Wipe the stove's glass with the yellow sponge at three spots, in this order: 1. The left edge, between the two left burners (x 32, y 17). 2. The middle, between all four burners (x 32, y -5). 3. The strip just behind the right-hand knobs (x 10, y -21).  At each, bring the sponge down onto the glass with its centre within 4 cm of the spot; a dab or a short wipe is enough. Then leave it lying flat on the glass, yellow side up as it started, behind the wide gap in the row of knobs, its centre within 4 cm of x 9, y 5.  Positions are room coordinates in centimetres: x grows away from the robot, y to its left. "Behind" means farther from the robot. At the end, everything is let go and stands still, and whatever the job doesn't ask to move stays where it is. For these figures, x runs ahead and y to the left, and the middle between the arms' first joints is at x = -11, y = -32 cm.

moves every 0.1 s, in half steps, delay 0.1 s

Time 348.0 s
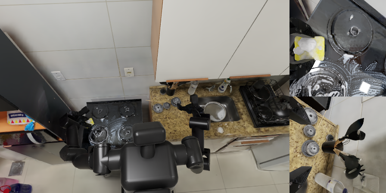C558 R575799424471559576594501535103e585788303 L376851397529594518554500416054e395769310

L484502499
L489486498
L495468497
L527460501500504500490
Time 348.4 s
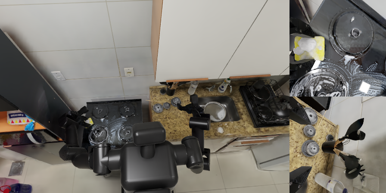C558 R575799424471559576594501535103e585788303 L375848396529594518554500416054e395768309

L554462504502508500490
L593478507502514500490
L617490507500516500490
L636500507498520498490
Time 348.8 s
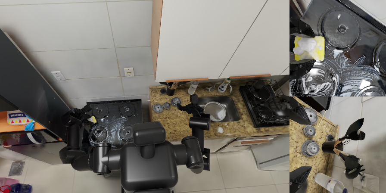C558 R575799424471559576594501535103e585788303 L387842398529594517549501413054e395770306

L640502509500520498490
L632502510500518500490
L626500509500518500490
L601504508502514500490
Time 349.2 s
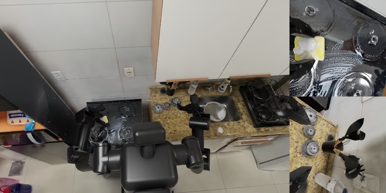C558 R575799424471559576594501535103e585788303 L412843399531594512538500408054e401775306

L579506510502510498490
L546520506
L529528505500504500490
L511530502
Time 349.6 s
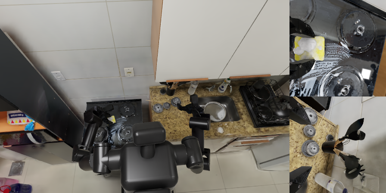C558 R575799424471559576594501535103e585788303 L426845400533594511533500406054e405778308

L507524503
L502520502
L502520502
L512512500
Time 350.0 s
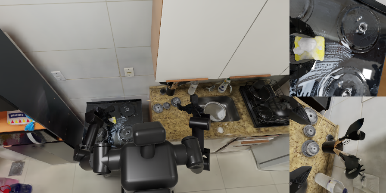C558 R575799424471559576594501535103e585788303 L427850400532594511532500405054e407779308

L522506498
L532502496
L533504494
L525480491
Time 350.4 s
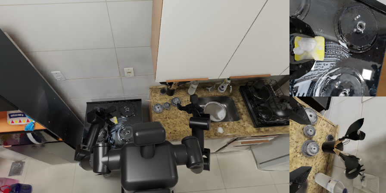C558 R575799424471559576594501535103e585788303 L430850401532594511533500405054e408780308

L517456491
L524446475502504500490
L533448457502506502490
L559466424500512500490
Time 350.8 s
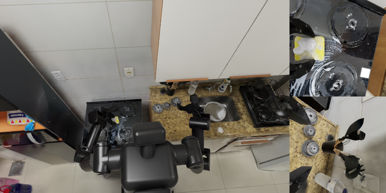C558 R575799424471559576594501535103e585788303 L435842397533594511531500405054e407780305

L576480405500514500490
L587496386498514500490e489498427
L592504381498516500490e489496429
L592506379498516500490
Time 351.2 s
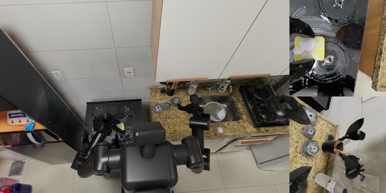C558 R575799424471559576594501535103e585788303 L450838379533594508523500403054e406781293

L594506379498516498490
L591504386498516498490
L582504393498514498490
L566510417500510498490
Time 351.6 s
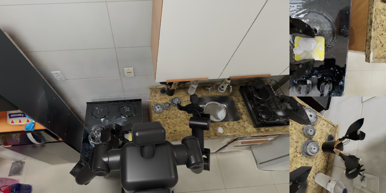C558 R575799424471559576594501535103e585788303 L467838357533594505513500401054e407781282

L553516433500508498490
L533530457e505498483
L522542474e504500489
L506546487
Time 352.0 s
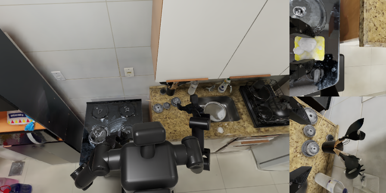C558 R575799424471559576594501535103e585788303 L476844346535594504509501400054e409780275

L502542491
L501532496
L500524498
L494512499
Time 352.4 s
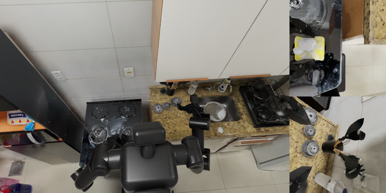C558 R575799424471559576594501535103e585788303 L476850345534594503509500400054e409780274

L488506500
L484502499
L480502500
L486502499
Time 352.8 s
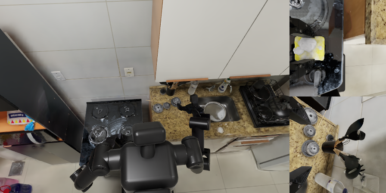C558 R575799424471559576594501535103e585788303 L475850345535594503509500400054e408780273

L492502499
L496502499
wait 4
L496482501
L494462499
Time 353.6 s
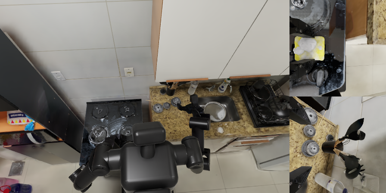C558 R575799424471559576594501535103e585788303 L473850345535594503509500400054e407778273

L471454499
L449458497
L411474492500498502490
L390484488500496502490
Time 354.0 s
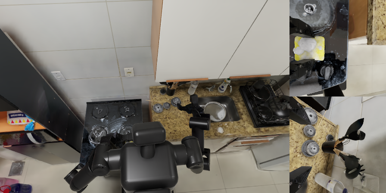C558 R575799424471559576594501535103e585788303 L466843344535594503509500400054e401773270

L371494483498494502490
L368500480498494502490
L362504479499494504490
L363504476498494502490
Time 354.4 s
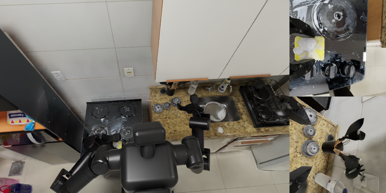C558 R575799424471559576594501535103e585788303 L442841343535594505512501401054e393760261

L372504477498492502490
L378504480498492502490
L407508483498494500490
L427512489
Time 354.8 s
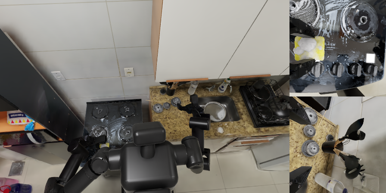C558 R575799424471559576594501535103e585788303 L418841339534594506515501401054e391752254

L460522493
L477530496
L494528499
L498524500
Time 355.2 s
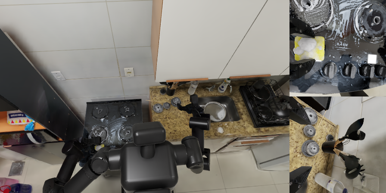C558 R575799424471559576594501535103e585788303 L410846338534594506517500401054e391751255

L500520502e505516505
L502520502e507516505
L505510503
L505502503
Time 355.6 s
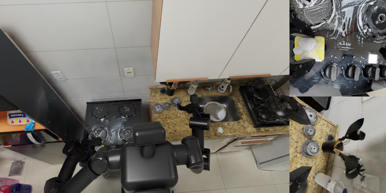C558 R575799424471559576594501535103e585788303 L409850338534594505516500401054e391753256

L505500503
L504500501
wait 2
L502500502500500500534
L502500502500500500534
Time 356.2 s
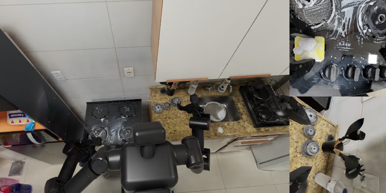C558 R575799424471559576594501535103e585788303 L409850338534594506517500401055e392754256

L500500500500500500530
L500500500500498500515
hold
hold
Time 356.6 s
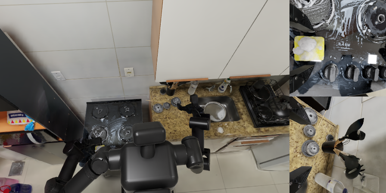C558 R575799424471559576594501535103e585788303 L410850338534594506517500401087e392754256

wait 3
L498484500500500500505
L498470500500500500505
L496442499500500500515
L495420497500500500512
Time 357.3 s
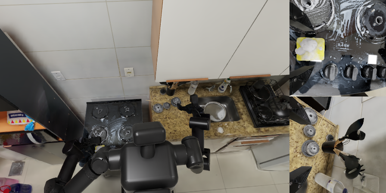C558 R575799424471559576594501535103e585788303 L409845338534594506517500401092e392753254

L485410497500500500509
L480412493
L481436495
L487460498
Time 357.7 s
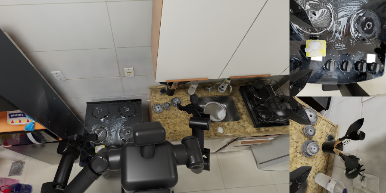C558 R575799424471559576594501535103e585788303 L406829338534594506517500401103e392749250

L493484497
L498494500
hold
hold
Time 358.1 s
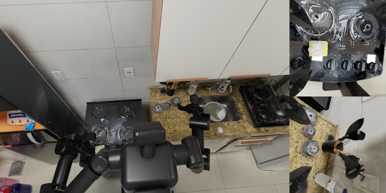C558 R575799424471559576594501535103e585788303 L405825337533594506517500401103e393748249

hold
hold
hold
hold
